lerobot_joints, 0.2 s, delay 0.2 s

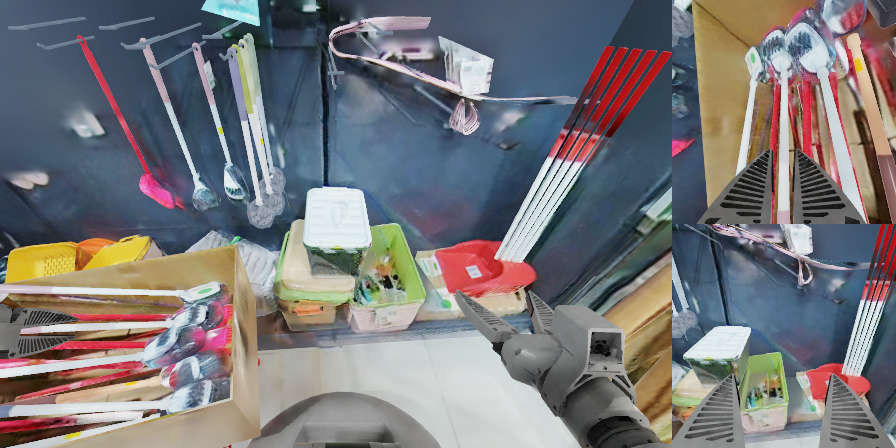R joints -128 4 8 -163 4 -17 5, 341 -270 390, 93 -3 -37, -3 -100 1, 119. L joints 116 60 -55 -86 12 -32 -45, 342 607 264, 52 -12 -84, -85 -2 -52, 27. Base. Camera 54 26 825, 75 0 -66, 0 -100 0
{"right_j1.pos": -127.6, "right_j2.pos": 4.4, "right_j3.pos": 7.9, "right_j4.pos": -163.3, "right_j5.pos": 4.1, "right_j6.pos": -17.4, "right_j7.pos": 5.1, "right_grip.pos": 99, "left_j1.pos": 115.7, "left_j2.pos": 60.3, "left_j3.pos": -54.5, "left_j4.pos": -86.2, "left_j5.pos": 12.4, "left_j6.pos": -31.5, "left_j7.pos": -45.0, "left_grip.pos": 22, "forward.pos": 0.0, "left.pos": 0.0, "turn_left.pos": 0.0}

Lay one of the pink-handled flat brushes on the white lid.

{"right_j1.pos": -127.6, "right_j2.pos": 4.4, "right_j3.pos": 7.9, "right_j4.pos": -163.3, "right_j5.pos": 4.1, "right_j6.pos": -17.4, "right_j7.pos": 5.1, "right_grip.pos": 99, "left_j1.pos": 114.9, "left_j2.pos": 61.1, "left_j3.pos": -52.9, "left_j4.pos": -85.4, "left_j5.pos": 12.8, "left_j6.pos": -31.2, "left_j7.pos": -43.8, "left_grip.pos": 23, "forward.pos": -0.1, "left.pos": -0.2, "turn_left.pos": 0.0}
